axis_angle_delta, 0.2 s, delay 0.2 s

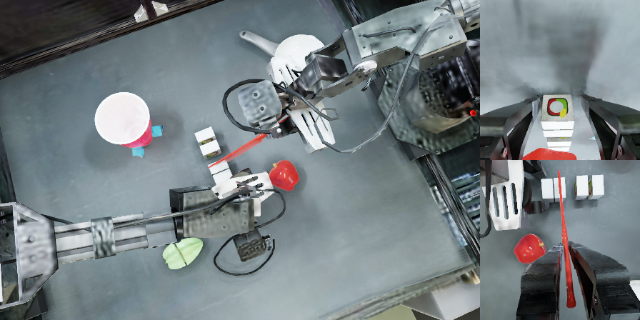R 39 -116 148, 1 46 -89, 100 1 1, 4. L 7 -13 13, 34 3 -94, -2 100 2, 50. Camera -117 0 724, 22 -8 -97, -37 -93 0

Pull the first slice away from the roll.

right position: -0.3 -0.2 -0.2; rotation: -0.88 0.31 0.35 0.3; gripper: 0.0
left position: -0.1 -0.2 0.2; rotation: -1.00 -0.02 0.01 0.5; gripper: 2.6
